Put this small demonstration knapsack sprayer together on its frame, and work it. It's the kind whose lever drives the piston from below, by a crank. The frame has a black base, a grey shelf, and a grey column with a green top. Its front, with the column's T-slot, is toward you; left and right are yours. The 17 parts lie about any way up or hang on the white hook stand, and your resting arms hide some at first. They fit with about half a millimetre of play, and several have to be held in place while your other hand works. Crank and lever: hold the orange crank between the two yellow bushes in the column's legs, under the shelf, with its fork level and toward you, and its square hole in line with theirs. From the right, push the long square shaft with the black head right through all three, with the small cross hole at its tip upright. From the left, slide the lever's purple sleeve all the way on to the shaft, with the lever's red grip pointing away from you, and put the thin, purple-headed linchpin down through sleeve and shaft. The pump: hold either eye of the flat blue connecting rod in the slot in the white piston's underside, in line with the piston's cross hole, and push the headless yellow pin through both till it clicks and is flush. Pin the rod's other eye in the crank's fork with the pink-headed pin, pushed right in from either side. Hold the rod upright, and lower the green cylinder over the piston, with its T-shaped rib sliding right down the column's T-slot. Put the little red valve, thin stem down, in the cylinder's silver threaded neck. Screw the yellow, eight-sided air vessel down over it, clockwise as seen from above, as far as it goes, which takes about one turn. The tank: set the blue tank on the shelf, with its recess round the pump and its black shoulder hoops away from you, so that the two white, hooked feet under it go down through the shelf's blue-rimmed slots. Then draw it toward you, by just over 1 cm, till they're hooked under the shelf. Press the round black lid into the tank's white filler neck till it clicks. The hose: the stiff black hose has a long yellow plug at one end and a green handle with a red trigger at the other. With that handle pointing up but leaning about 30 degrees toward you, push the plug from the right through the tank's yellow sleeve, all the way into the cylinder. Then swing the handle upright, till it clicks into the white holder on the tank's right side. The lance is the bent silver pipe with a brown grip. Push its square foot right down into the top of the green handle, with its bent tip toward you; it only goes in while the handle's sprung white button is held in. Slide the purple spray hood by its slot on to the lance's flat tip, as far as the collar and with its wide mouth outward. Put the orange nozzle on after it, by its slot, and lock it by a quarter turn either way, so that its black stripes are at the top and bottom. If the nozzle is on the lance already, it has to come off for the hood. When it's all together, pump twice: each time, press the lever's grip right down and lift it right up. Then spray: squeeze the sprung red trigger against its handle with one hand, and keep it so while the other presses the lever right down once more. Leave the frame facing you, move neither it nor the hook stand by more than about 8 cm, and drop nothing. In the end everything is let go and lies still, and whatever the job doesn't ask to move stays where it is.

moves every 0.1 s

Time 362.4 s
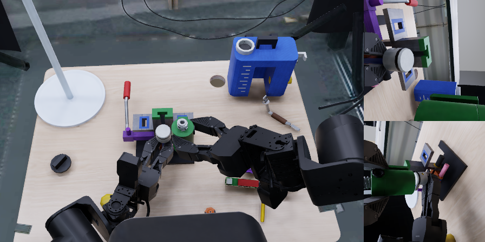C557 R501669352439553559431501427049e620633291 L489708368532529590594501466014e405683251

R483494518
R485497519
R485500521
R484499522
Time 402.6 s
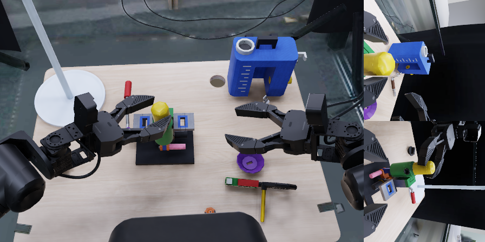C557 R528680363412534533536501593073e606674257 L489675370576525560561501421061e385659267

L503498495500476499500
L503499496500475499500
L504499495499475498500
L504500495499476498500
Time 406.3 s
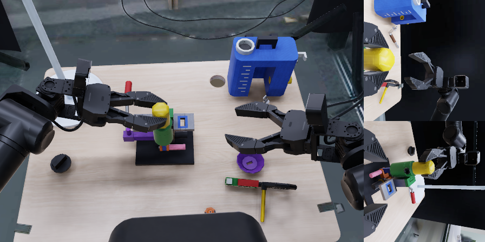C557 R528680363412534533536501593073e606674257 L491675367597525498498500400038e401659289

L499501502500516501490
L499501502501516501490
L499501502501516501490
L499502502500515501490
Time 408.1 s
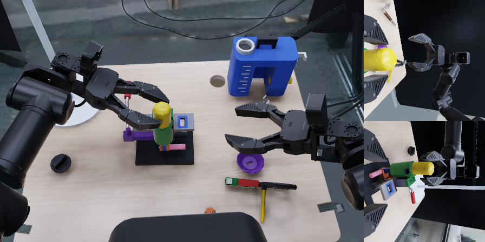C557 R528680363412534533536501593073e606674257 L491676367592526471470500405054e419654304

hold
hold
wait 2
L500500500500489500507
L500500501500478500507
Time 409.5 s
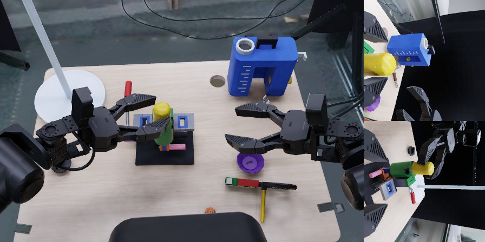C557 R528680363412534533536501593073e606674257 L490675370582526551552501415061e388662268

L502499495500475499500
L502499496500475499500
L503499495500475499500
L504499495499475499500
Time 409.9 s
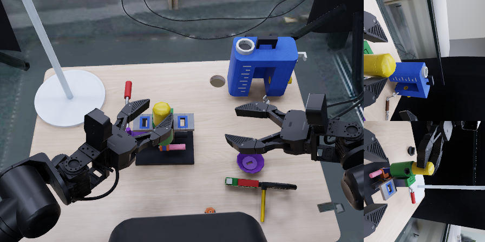C557 R528680363412534533536501593073e606674257 L488675370552525582584501446061e392670260

L505499496499476499500
L505499496500476499500
L505500496500487499460e528522496
L507501496499498499460e512510496
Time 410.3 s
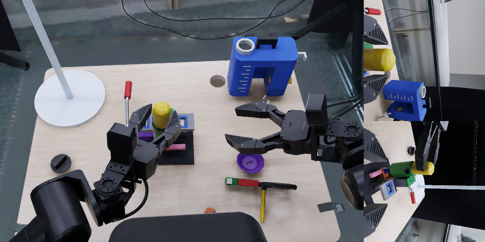C557 R528680363412534533536501593073e606674257 L489675369530525592595500469046e403679259

L499500500500499500460
L500499500501500500463
L500499500501500500463
L500499501500500500463
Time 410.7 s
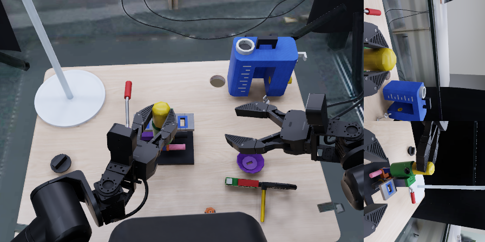C557 R528680363412534533536501593073e606674257 L489675369530525592595500469038e403680259

hold
hold
hold
hold
L500499500501507499490
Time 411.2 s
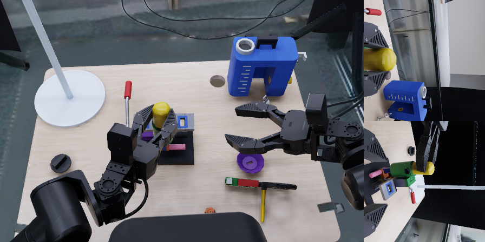C557 R528680363412534533536501593073e606674257 L490676369532525591595500467038e402679259

L501499500501514499490
L499500500500516500490
L499500500500516501490
L499500500500516501490
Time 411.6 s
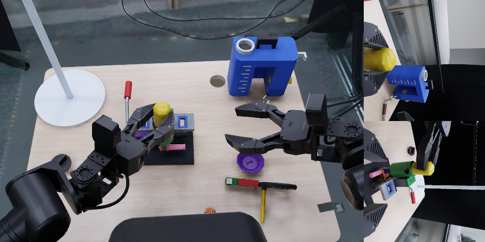C557 R528680363412534533536501593073e606674257 L490676369552525582584500446038e394672259

L499500500500516500490
L500500500500516500490
L500500500500516500490
L499500501500516500490
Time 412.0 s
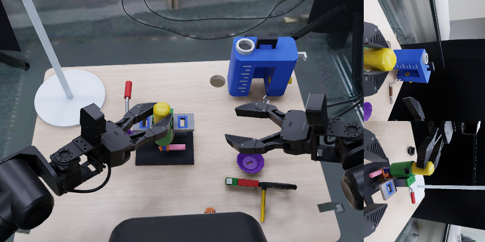C557 R528680363412534533536501593073e606674257 L490676368568525569571499430038e389667261

L499500501501516501490
L500500500501516501490
L500500500500516500490e504499513
L500500500500516500490e507500515
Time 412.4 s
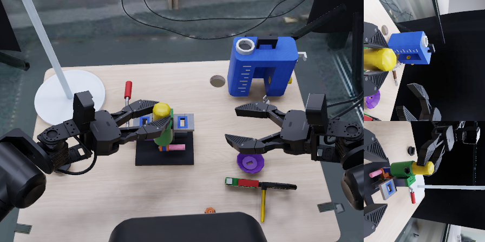C557 R528680363412534533536501593073e606674257 L491676368582525551553500415038e389665266

L500500501500516500490
L500500501501516500490
L500500501501516500490
L499500501500516500490
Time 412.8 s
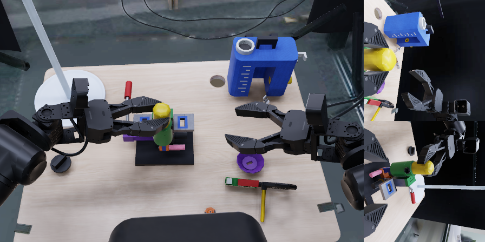C557 R528680363412534533536501593073e606674257 L491676367593525527528500404038e393664275

L499500501500516501490
L500500501500516501490
L500500501500516500490
L499500501501516500490
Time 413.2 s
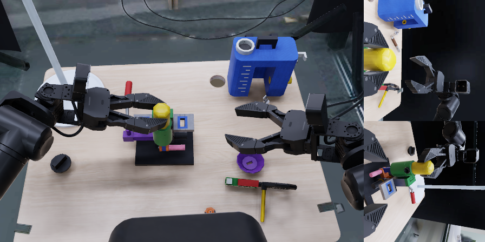C557 R528680363412534533536501593073e606674257 L491676367597525504504500400038e401662286

L499500501501516500490
L499500501500516500490
L499500501500516501490
L500500502500516501490
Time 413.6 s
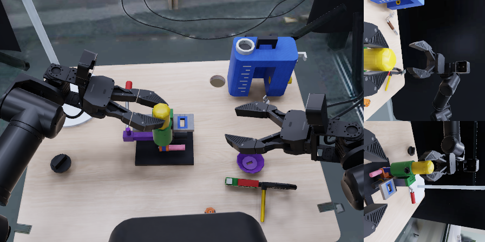C557 R528680363412534533536501593073e606674257 L491676366595525484483501401038e410659296

L500500502500516500490
L500500502500509500490
L499500503
L499500502
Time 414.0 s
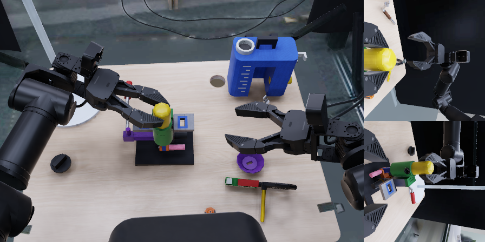C557 R528680363412534533536501593073e606674257 L491676366592525470469500405038e421655304

hold
hold
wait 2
L499500501500499500519
L499500500500499500519
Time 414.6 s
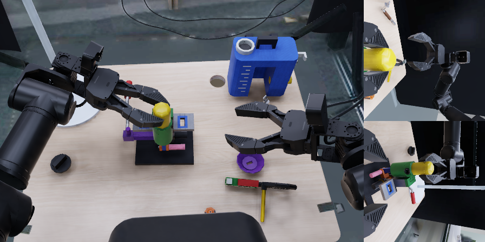C557 R528680363412534533536501593073e606674257 L491676367592525471470501405043e421655304

L499500500500500500518
L500501498500501500508
L501501498
L501501498
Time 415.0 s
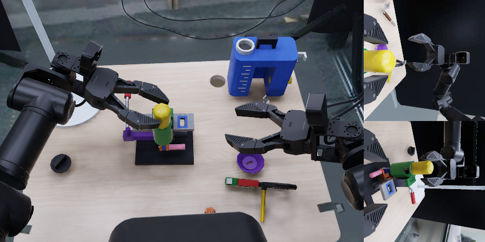C557 R528680363412534533536501593073e606674257 L491676367592525471470501405055e420655304

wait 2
L500501499500489500507
L500500501499478500507
L497502495499475500505
L503501492500476500500
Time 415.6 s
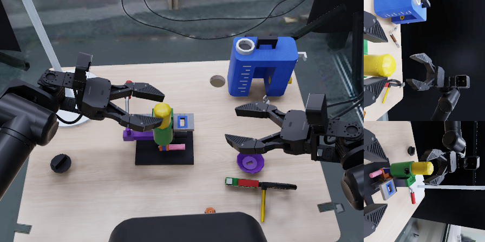C557 R528680363412534533536501593073e606674257 L491675370597525497497501400061e405660291

L502501492500476500500
L502501493500476499500
L501501494499476499500
L501502494499475499500
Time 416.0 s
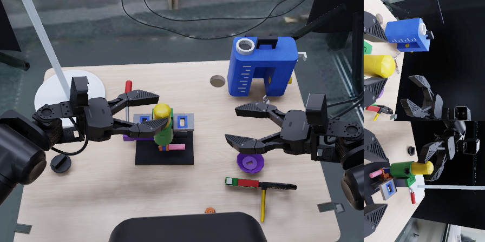C557 R528680363412534533536501593073e606674257 L490675370589525539540501408061e392665272

L501500494499475500500
L502501493499476500500e499515468
L502500494500476499500e507520472
L502501495499475499500
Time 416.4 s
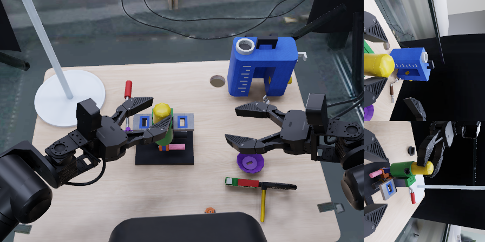C557 R528680363412534533536501593073e606674257 L489676370568525569571501430061e392670261

L502501495499475499500
L503499495500475499500
L504501495499476499500
L505501494499476498500
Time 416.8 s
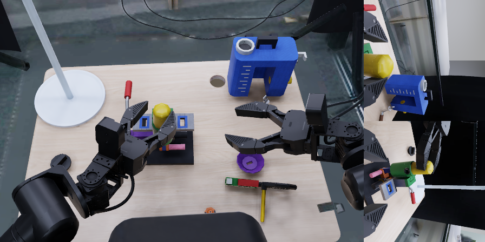C557 R528680363412534533536501593073e606674257 L488675370536524590593501463061e401679256

L505501495499487499460
L507503494499498499460
L500501499500500500460e504503497
L501501499500500500464
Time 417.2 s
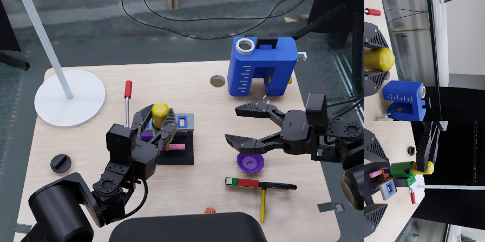C557 R528680363412534533536501593073e606674257 L489675369530524592595500469038e407683255

L501501500499500500463
L500501500499500500463
hold
hold
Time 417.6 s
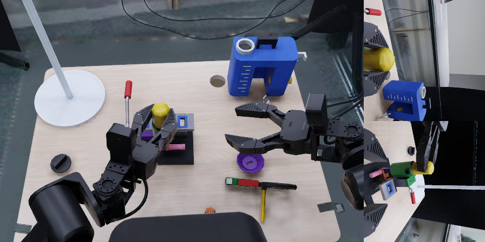C557 R528680363412534533536501593073e606674257 L489675369530525592595500469038e407683255

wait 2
L501501499500507500490
L501501499500513500490
L500502500500515500490
L500502500500515500490
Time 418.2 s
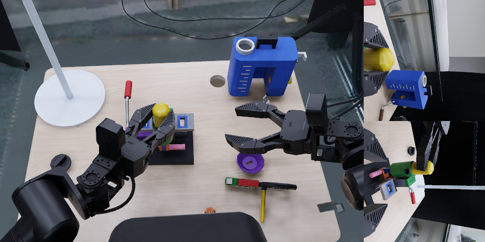C557 R528680363412534533536501593073e606674257 L490675369546524585588499453038e400679255

L500502500500515501490
L500502500500516501490
L500502500500516501490
L499502500500515500490
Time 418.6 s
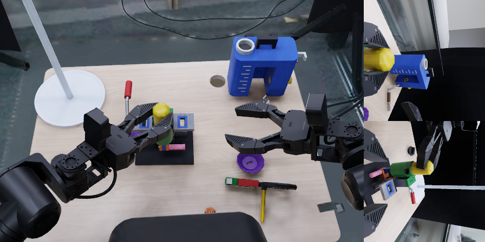C557 R528680363412534533536501593073e606674257 L490676368562524574577500436038e394673258

L499502500500515500490
L499502500500515501490
L500502500500515501490
L500501500500515501490
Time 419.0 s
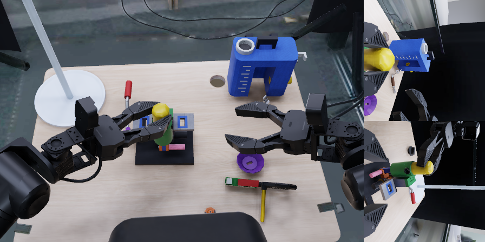C557 R528680363412534533536501593073e606674257 L490676368577524559561500420038e391669262

L500502500500515501490
L500502500500516500490e506498517
L500502500500516500490
L500501501499515500490
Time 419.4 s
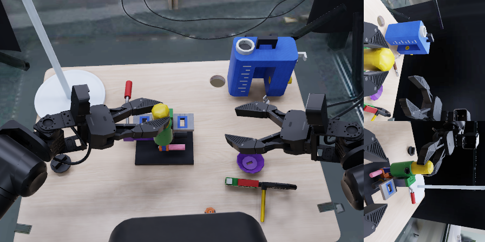C557 R528680363412534533536501593073e606674257 L491676368590524537538500408038e393667270

L500501501500515501490
L500502500500515501490
L500502500500515500490
L500502500500515500490
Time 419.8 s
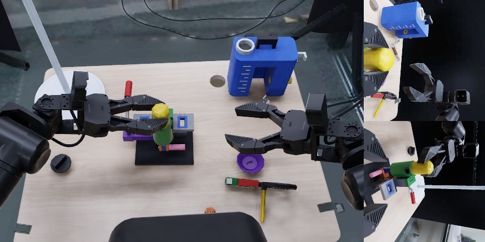C557 R528680363412534533536501593073e606674257 L491676367596524516517501401038e398666279

L500502501500515501490
L499502501500516501490
L499502501500516501490
L499502501500515501490
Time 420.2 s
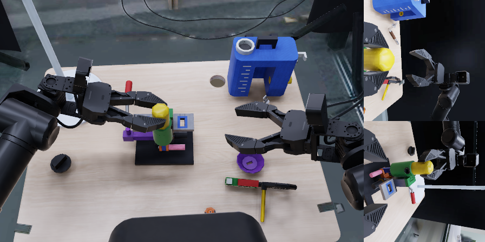C557 R528680363412534533536501593073e606674257 L491676367597525494493501400038e406663290

L499502501500515501490
L500502500500515501490
L500502501500508501490
L500502502
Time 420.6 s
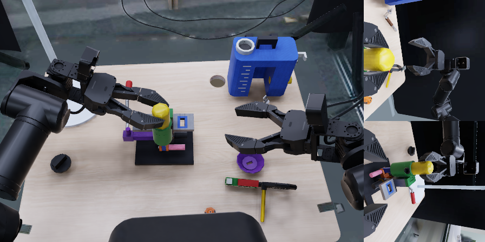C557 R528680363412534533536501593073e606674257 L491676367594525478478501403038e415659299

L499502501
L499502501
L499502501
L499502501
L499502501
hold
L499502501500500500519
L499502501500500500519
L500502501500500501518
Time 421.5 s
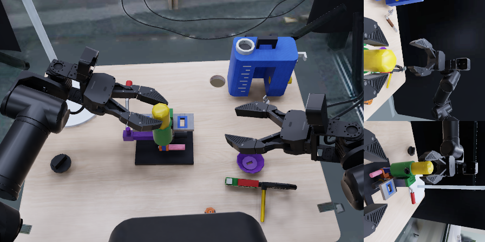C557 R528680363412534533536501593073e606674257 L491676367594525479478501402051e415659299

L501500499500501501508
hold
hold
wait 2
L500499500500489500507
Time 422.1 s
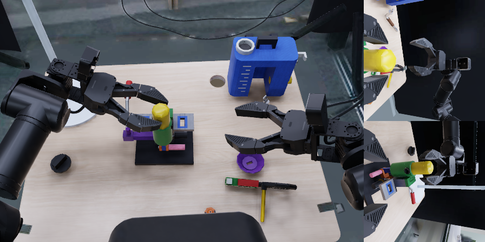C557 R528680363412534533536501593073e606674257 L491676367594526478477501403055e415659299

L500499501500477499507
L498501495500475499505
L502501493500476499500
L501500495500475500500
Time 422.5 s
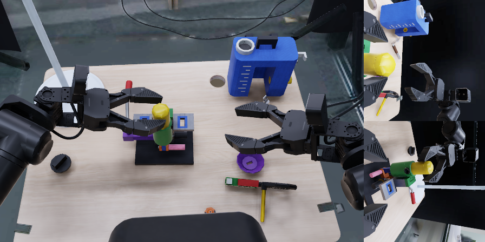C557 R528680363412534533536501593073e606674257 L490676370595525519519501402061e399665280

L500500494500475500500
L501499494500475499500
L501500494500475499500e494515461
L501500495500475499500e501517465
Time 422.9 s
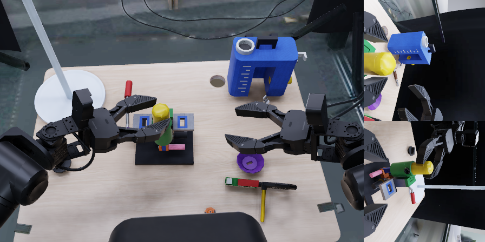C557 R528680363412534533536501593073e606674257 L490677370581525554555501417061e393670264

L501499496500475499500
L501499495499475499500
L501499495499475499500
L502498495500475498500
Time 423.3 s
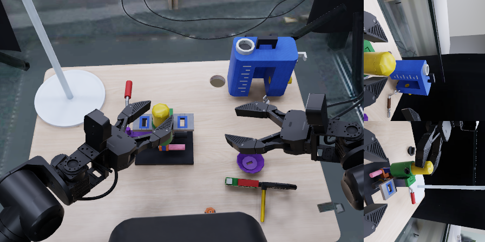C557 R528680363412534533536501593073e606674257 L488676370554525580583501444061e399678255

L502498496500475498500
L504501495499475499500
L504500496499475499500e553528489
L506500495499487498460e535517492
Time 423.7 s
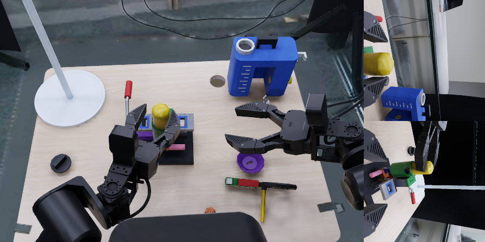C557 R528680363412534533536501593073e606674257 L488676369523524594597500476058e415688252

L506501495499498498460
L499501499500500500460
L499501500500500500463
L500501500500500500463
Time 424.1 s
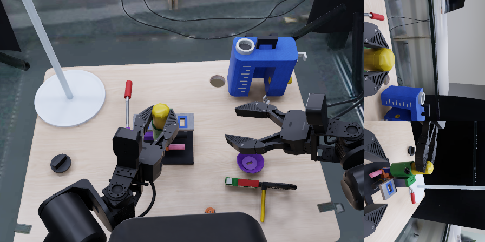C557 R528680363412534533536501593073e606674257 L489676369522525594597499477038e417689251

L500500500500500500463
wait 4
L500501499500503500490
L500501499500506500490
L500501500500508500490
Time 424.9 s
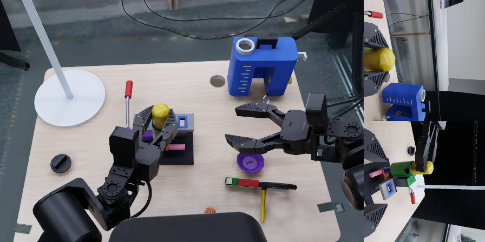C557 R528680363412534533536501593073e606674257 L489676369526524593596500473038e415688251

L500500500500500500490
L500500500500500500490
hold
hold
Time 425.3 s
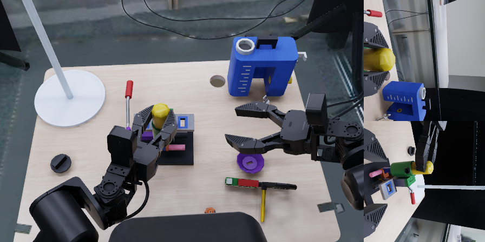C557 R528680363412534533536501593073e606674257 L489676369529524593596500470038e413687251

hold
hold
L500500500500502500490
L501500500500504500490
L500500500500503500490
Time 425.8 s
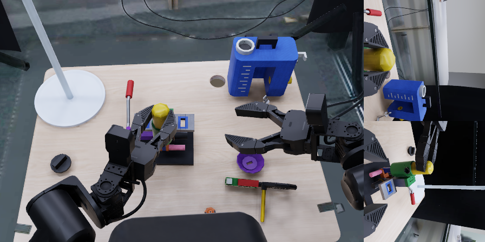C557 R528680363412534533536501593073e606674257 L489676369532524592595500467038e412686251

hold
hold
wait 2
L500500500500500500518
L500500500500500500518
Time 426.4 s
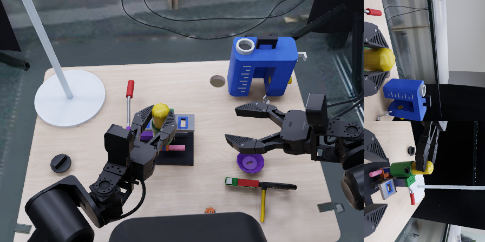C557 R528680363412534533536501593073e606674257 L489676369532524592594500467038e411686251

L500500500500500500516
L500500500500500500507
hold
hold
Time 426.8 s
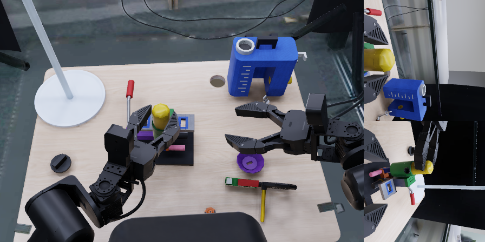C557 R528680363412534533536501593073e607673258 L489676369532524591594500467054e410686250

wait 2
R504489506506499491500 L495497487
R507478512511497483500 L490493474
R508473516515496480500 L484490468499501500500
R508478515515496480500 L480489469498502501500
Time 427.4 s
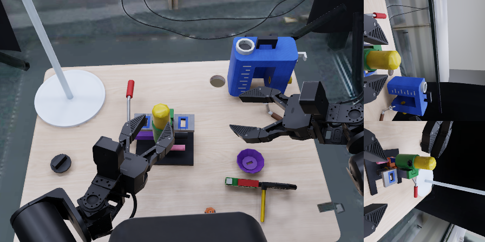C557 R531674367420547537531479593073e613667264 L485673359534525591594499465054e404682244

R507486514514496480500 L463488479495505504480
R507491514514496480500 L450487488491509506480
R507496514513496480500 L439496498494507506484
R507498514513496480500 L438509501496504505494e470468470
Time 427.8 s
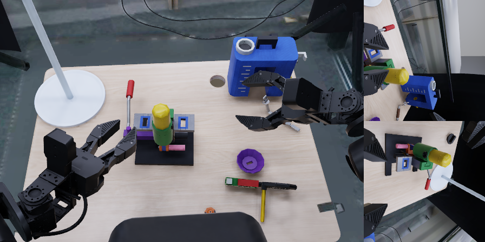C557 R534671373432559543519457589073e618658271 L470670354543535583589500454036e390672239

R507499514513496480500 L444530497495502504500e483475462
R507499514513496480500 L446534498497501503500
R507499514513496481500 L449539496496502502500
R507499514513495481500 L449539496495501502500
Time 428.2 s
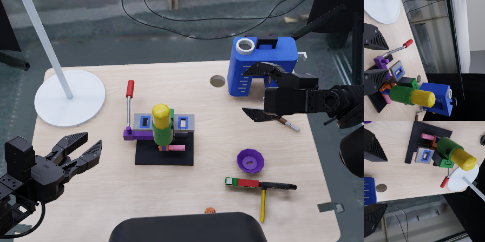C557 R538671380449568553497437577073e621650276 L447683352546541579586501449035e385662224

R508500513513496480500 L449538496496501502500
R509500514513496480500 L450538496496502502500
R507500513513496480500 L449539496496502502500
R508500514513496480500 L449537497497501502500e502501496
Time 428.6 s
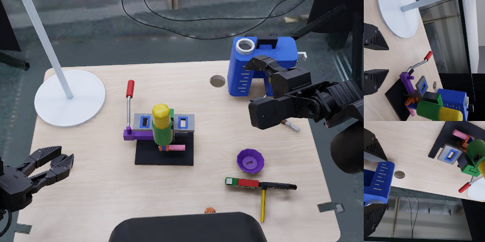C557 R542671385464568563476428565073e622646279 L431696351548545575584500446035e384659219

R507501513513496480500 L449538497496501502500e502503500
R508501514512497481500 L450536497496501502500
R508502514512497481500 L470521499
R508501515513496481500 L489509500
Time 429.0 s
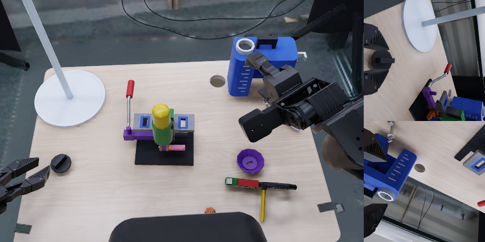C557 R545670391480563575453427549073e621644282 L413709349548550572583500445035e384659220

R507502514512496480500
R508501514512497480500
R507501514512497481500
R508502514512496481500
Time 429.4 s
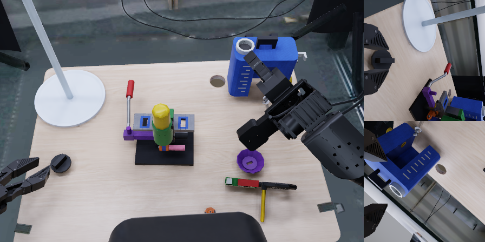C557 R549670398493550586428437531073e620645284 L413709349548550572583500445035e384659220

R508502514513496481500
R509502514513497480500
R508503514512497480500
R507502515512497481500
